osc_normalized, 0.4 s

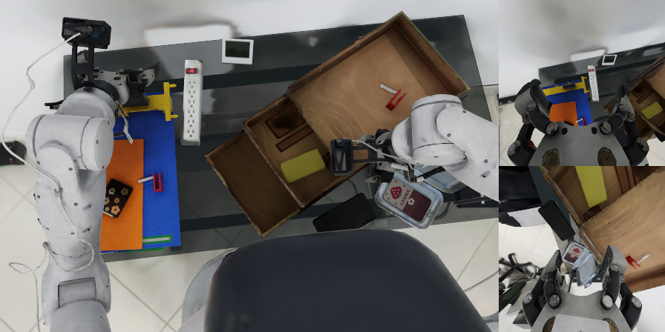R 337 -252 223, 2 17 -98, 99 -12 0, 77. L 556 230 366, 79 -15 -59, -19 -98 0, 120. Camera 185 28 1056, 20 -2 -98, -11 -99 0

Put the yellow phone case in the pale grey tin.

[0.216, 0.483, -0.188, -0.003, 0.004, 0.438, -0.28, 0.000, 0.000, 0.000, 0.000, 0.000, 0.000, -1.00]
